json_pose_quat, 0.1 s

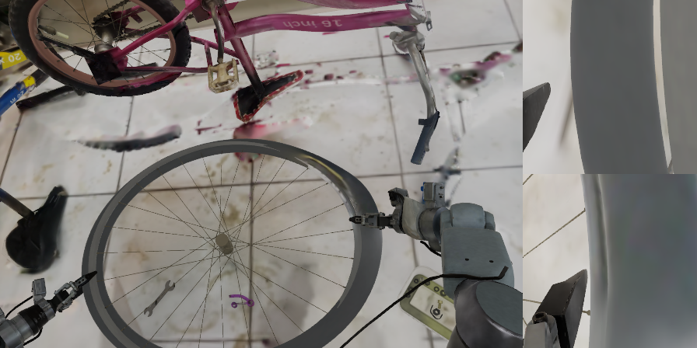R 501 -290 37, 27 65 -71, 18 -76 -62, 67. L 325 440 49, 71 -47 -53, 19 -60 78, 101. Camera 159 -208 1068, 42 17 -89, 6 -99 -16
{"right": {"position": [0.501, -0.290, 0.037], "rotation": [0.343, -0.925, -0.036, -0.159], "gripper": 0.067}, "left": {"position": [0.325, 0.440, 0.049], "rotation": [0.373, 0.837, 0.251, 0.311], "gripper": 0.101}}

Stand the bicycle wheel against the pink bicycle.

{"right": {"gripper": 0.026}, "left": {"position": [0.338, 0.445, 0.052], "rotation": [0.374, 0.848, 0.230, 0.297]}}
